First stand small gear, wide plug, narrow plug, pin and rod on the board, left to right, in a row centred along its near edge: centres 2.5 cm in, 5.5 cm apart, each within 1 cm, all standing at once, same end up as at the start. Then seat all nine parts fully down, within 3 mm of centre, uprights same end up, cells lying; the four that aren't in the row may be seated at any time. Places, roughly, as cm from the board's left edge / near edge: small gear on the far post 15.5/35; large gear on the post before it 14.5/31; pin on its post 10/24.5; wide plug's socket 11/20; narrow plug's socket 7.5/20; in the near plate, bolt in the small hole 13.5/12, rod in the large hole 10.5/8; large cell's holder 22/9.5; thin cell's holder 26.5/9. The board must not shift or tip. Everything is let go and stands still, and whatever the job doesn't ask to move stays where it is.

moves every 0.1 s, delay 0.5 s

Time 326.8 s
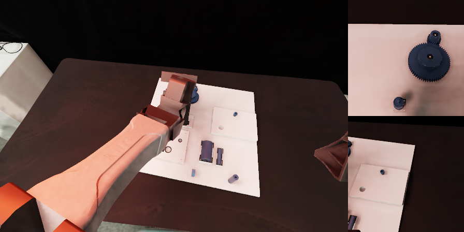C558 R567581275503565576600505492026 L505620329514568572598503479026

L508477457506498496500
L510474458507498495500
L510472458508498495500
L509473460508497495500
L509476459508497495500
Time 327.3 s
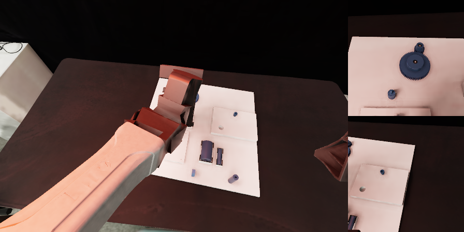C558 R567581275503565576600505492026 L507608318517562577598500478026

L508479459507497495500
L507480459507497496500
L508479460507497495500
L508478460507496495500
L507479461507496494500
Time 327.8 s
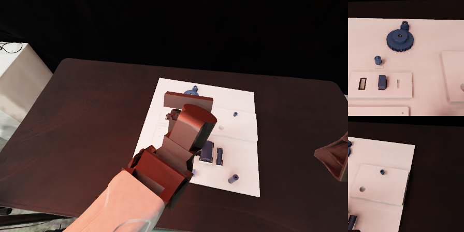C558 R567581275503565576600505492026 L511607300520559579597499477026

L506481461506496495500
L504484460506496495500
L503485466505496496500
L500496474503496498500
L498503483503496499500
